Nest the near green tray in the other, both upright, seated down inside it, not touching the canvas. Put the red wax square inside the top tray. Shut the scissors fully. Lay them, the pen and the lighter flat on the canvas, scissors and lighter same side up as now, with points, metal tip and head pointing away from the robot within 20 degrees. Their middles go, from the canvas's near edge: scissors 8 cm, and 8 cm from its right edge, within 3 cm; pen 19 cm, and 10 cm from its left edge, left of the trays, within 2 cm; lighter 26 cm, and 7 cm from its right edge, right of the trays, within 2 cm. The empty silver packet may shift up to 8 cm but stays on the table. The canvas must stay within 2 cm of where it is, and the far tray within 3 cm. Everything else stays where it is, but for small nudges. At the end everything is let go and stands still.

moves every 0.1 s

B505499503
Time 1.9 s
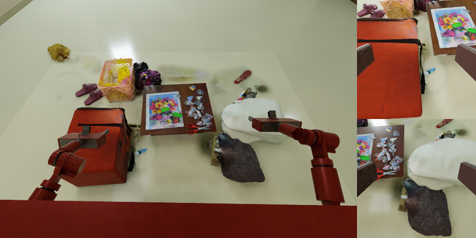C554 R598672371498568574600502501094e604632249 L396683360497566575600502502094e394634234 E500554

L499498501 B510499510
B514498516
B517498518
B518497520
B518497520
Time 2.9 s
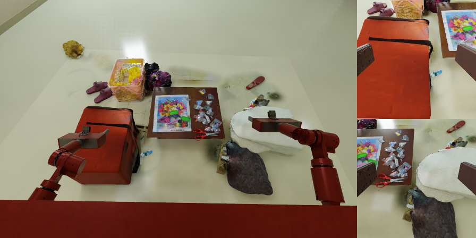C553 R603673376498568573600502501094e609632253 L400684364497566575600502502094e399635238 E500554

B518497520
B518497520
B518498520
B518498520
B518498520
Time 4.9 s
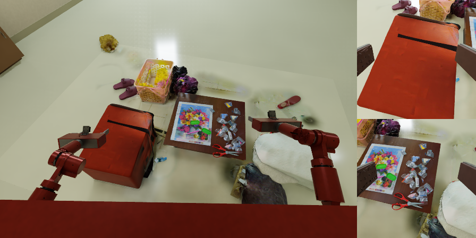C554 R599673374499568573600502500094e603633251 L396684365498566575600502501094e394635239 E500554

B518498520
B518498520
B518498520
B518498521
B518499521
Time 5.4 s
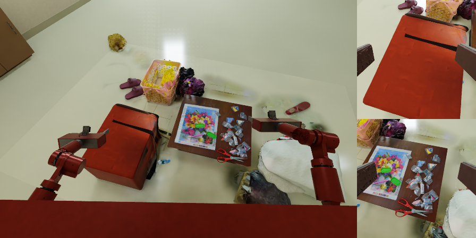C555 R601672377498568573600502501094e606632254 L398683366497566575600502502094e397634240 E500554

B518499520
B518499520
B518498520
B518498520
B518498520
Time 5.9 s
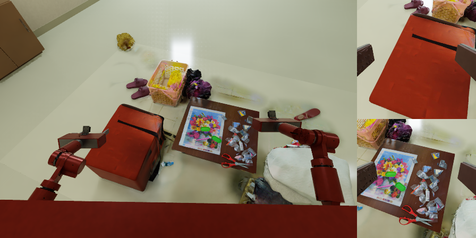C555 R599673375499568573600502499094e603633252 L397684367498566575600502500094e393635241 E500554

B518498521
B518498520
B518498520
B518498520
B518498520
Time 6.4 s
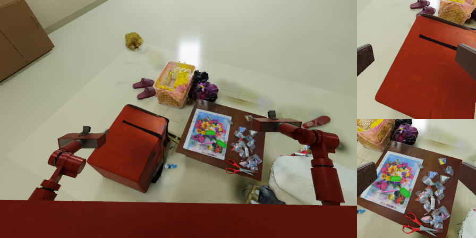C554 R600673372499568573600502500094e604632249 L397684363498566575600502501094e394635237 E500554

B518498521
B519499521
B519499521
B519499520
B518498520
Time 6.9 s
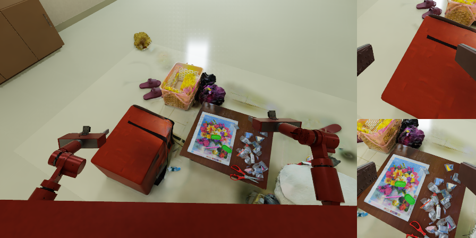C554 R599673375498568573600502501094e604633252 L397684364497566575600502501094e395635238 E500554

B518498520
B518498520
B518498520
B518498520
B518498520
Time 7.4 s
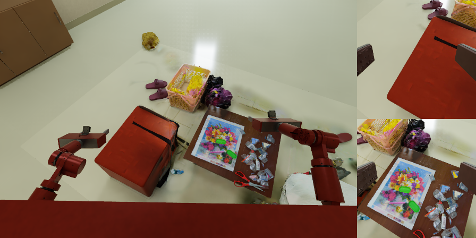C554 R596669377498568573600502501094e601628254 L393680366497566575600502502094e392631240 E500554

B518498520
B518498520
B518498520
B518498521
B518498520
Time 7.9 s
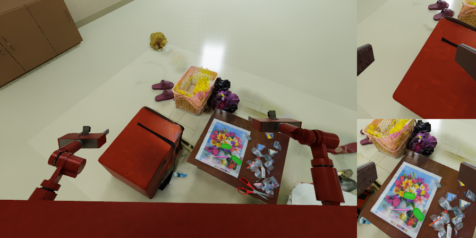C553 R601674377497568573600502502094e608634254 L399685363496566575600502503094e399636237 E500554

B518498521
B518498520
B518498520
B518498520
B518498521
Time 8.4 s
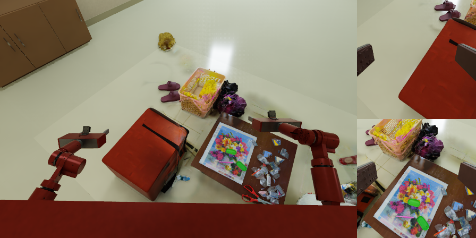C554 R600672376499568573600502500094e605632253 L398683367498566575600502501094e395634241 E500554

B518498521
B518498520
B519498520
B519498520
B519498520
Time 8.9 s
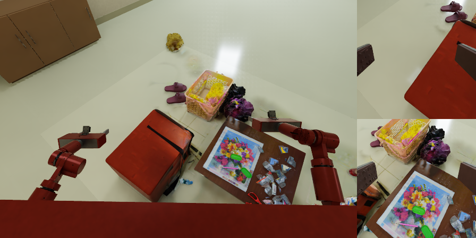C553 R599669378498568573600502500094e604629254 L397680367498566575600502501094e395631241 E500554

B518498521
B518498521
B518498520
B518498520
B518498520
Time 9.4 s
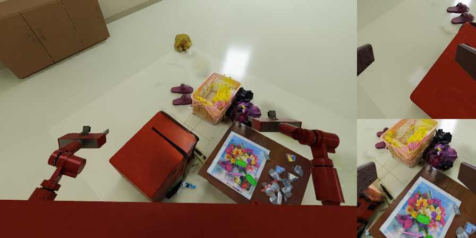C554 R597672378499568573600502500094e601631254 L394683369498566575600502500094e391634243 E500554

B518498520
B513498515
B509499509
hold
hold
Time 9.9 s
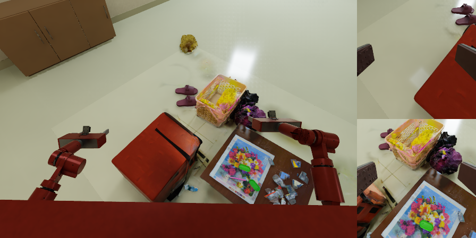C554 R600669368499568573600502500094e604629245 L398681359498566575600502500094e394632234 E500554

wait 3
R499501500e500500500
R496506499499497499500e501500501
R492512497497494498500e502499503
R488517496495491497500e502499505
R486521495495489496500e502498506
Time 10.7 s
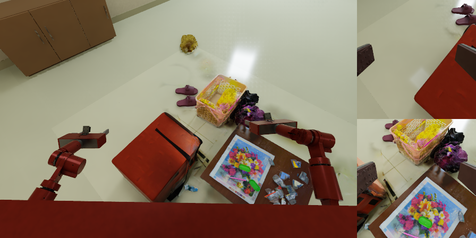C554 R596675367494572569599499510094e605629246 L398681359498566575600502500094e394632234 E500554

R484525492494487495500e504498506
R483529489493485495500e505498507
R483531488493483495500e504497508
R483533485492481495500e505497509
R485533483493481495500e506496509
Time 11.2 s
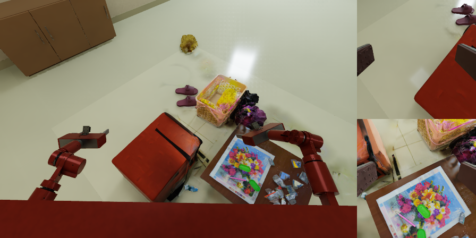C554 R587692360481582555590492542094e607627250 L398681359498566575600502500094e394632234 E500554

R487533481493481495500e506496509
R489532479493480496500e506496510
R492531477494480496500e506496510
R496530476494480497500e506495510
R499528476494480498500e506495511
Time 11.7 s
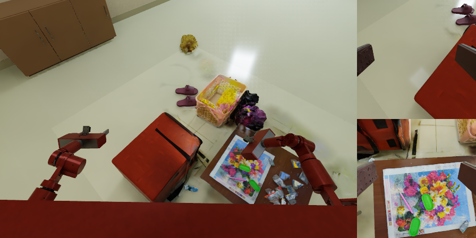C554 R582710348470589534567494574094e611625255 L398681359498566575600502500094e394632234 E500554

R502525477495482498500e507495510
R506524476496483498500e507495508
R508520478497484499500e506495508
R510517480497486500500e506495508
R511515482498487500500e506495508
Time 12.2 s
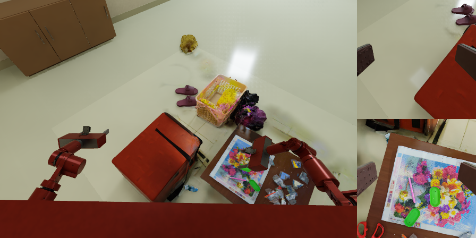C554 R585721335464591518540498592094e614622260 L398681359498566575600502500094e394632234 E500554

R512513483499488500500e505495507
R513511485499490500500e505496506
R512509488499492500500e504496506
R511507490499494500500e503496505
R509505493500495500500e503497504
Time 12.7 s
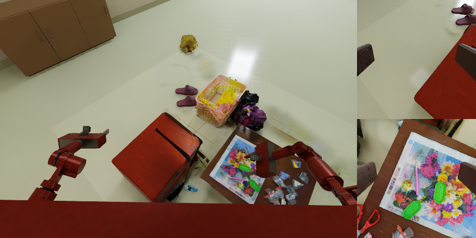C554 R591727328461592510524500597094e616620263 L398681359498566575600502500094e394632234 E500554

R507503495500496500500e502498502
R505501497e501499502
R502501499e501500500
hold
hold
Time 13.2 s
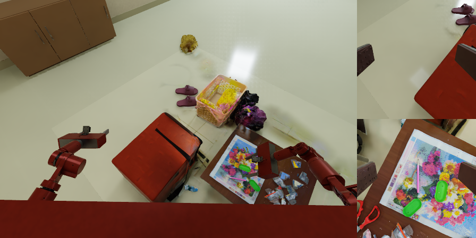C554 R593727327461592508522500598094e617620264 L398681359498566575600502500094e394632234 E500554

hold
hold
R501506500500500499460 L500500502
R501512500500500497460 L500500505500500499500
R500514500500500496460 L500500507
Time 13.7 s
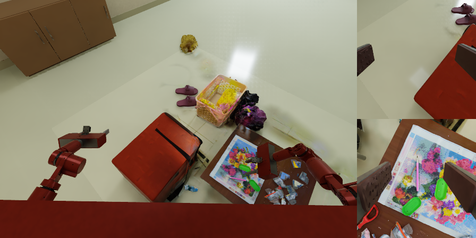C554 R594730327463593509522500598054e614619266 L398681360499566575600502500094e394632235 E500554

R499513500500500497470 L500500507500500498500
R499511500499500498483 L500499506
R499511501499500497494 L500499506
R499512502500500497500 L500500506
R499513501500500497500 L500500506
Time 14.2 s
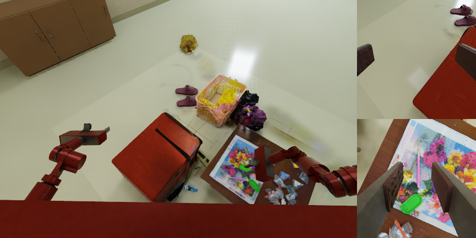C554 R594738326469595507521499598032e607616275 L398681363500566575600500500094e393632238 E500554

R498512503499500497500 L500499507
R500512501 L499501506
R500513501500500497500 L500502506
R500514500499500496500 L500501506
R500514500499500497500 L500500506
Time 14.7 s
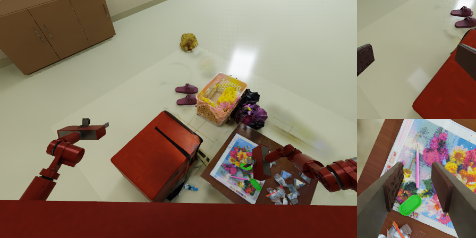C554 R595738332474596506520500598032e605613283 L398675368498566575600500502094e395630243 E500554

R501515501500500497500 L500501506
R500513500500500497500 L500501506
R500513500499500497500 L500501506
R500514500499500497500 L500500506
R500515500500500497500 L500501507
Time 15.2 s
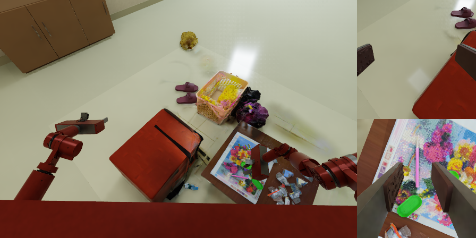C554 R591740336479598505520499598032e599614289 L394670376498566575600500502094e390631251 E500554

R500515500499500496500 L500501507
R501512500499500497500 L500501505
R500513501500500497500 L500502505
R500514500500500497500 L500500507
R500515500499499497500 L500501507
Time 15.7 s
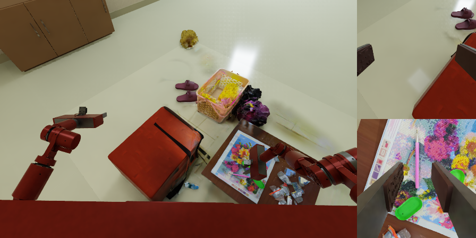C554 R596745332485599504521499598032e600617286 L400668377499566575600500501094e393634254 E500554

R501515500499500496500 L500501507
R500513501 L500501506
R500512500500500498500 L500501505
R501513500499500497500 L500501505
R500512500499499497500 L500500505
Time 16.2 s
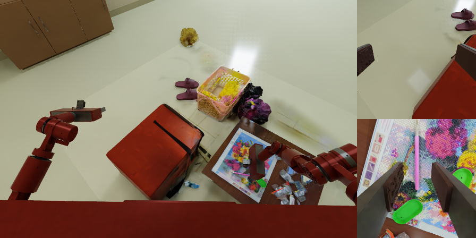C554 R592742335491600502521500598032e592613290 L395658382499566575600500501094e388629261 E500554

R500511501500499497500 L499501505
R500510500 L500501505
R500509500500500498500 L500500504
R501507500 L500500503
R500506501499500499500 L500501503
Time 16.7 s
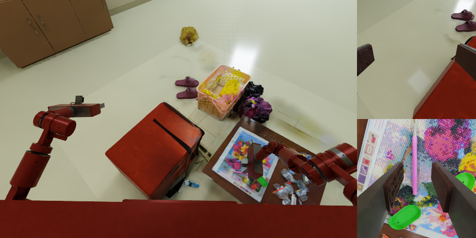C554 R593739332494600502519499598032e593611286 L396652379498566575600500502094e390626258 E500554

R501507500499500498500 L500500503
R500507500 L500501503
R501506500e500507498 L500500503
R501506500500500499500e499507500 L500501502
R500505500
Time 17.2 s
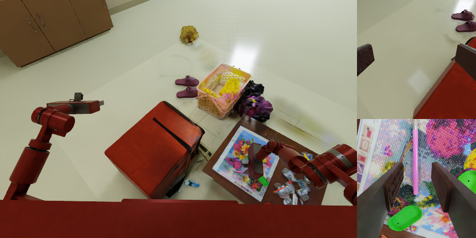C553 R594742336497600502520499598032e593615290 L396652386499566575600500502094e390628267 E500554

R500504500499500499500 L500501502
R500504500 L500501502
R500504500500500499500 L500500502
R500504500
R501505500500500499500 L500501502
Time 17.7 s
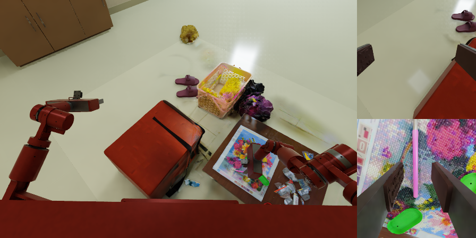C554 R588742333498600501520499598032e586615286 L390650384499566575600500501094e383627266 E500554

R501505500 L500501502
R500505500500500499500 L500501502
R500504500499500498500
R500504500 L500500502
R500503501 L500501501
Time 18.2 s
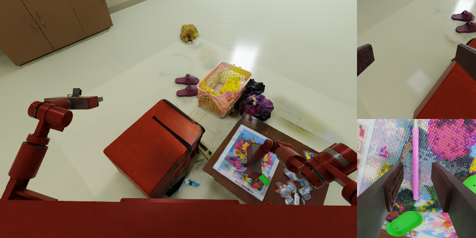C554 R596745334500600501520499598032e594618288 L398651386499566575600500502094e391630268 E500554

L500500500
hold
hold
hold
R500502500
R500504499
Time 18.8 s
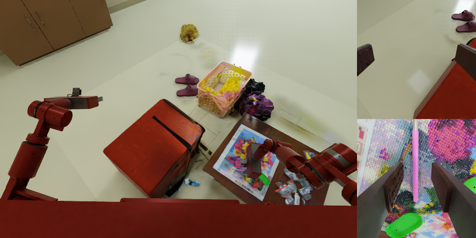C554 R595745334500600501520499598032e594619288 L398651386499566575600500502094e391630268 E500554

R500505499
R500505500
R500504500
R500505500
R500504500
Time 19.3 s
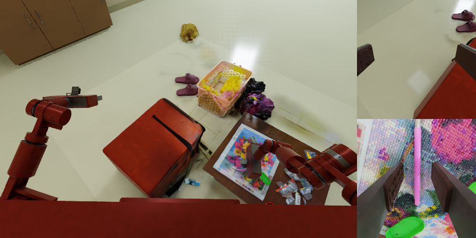C554 R593742333500600501519499598032e591615287 L395646385499566575600500502094e388626268 E500554

R500503500
R500504500
R500505500
R500505501
R500504501
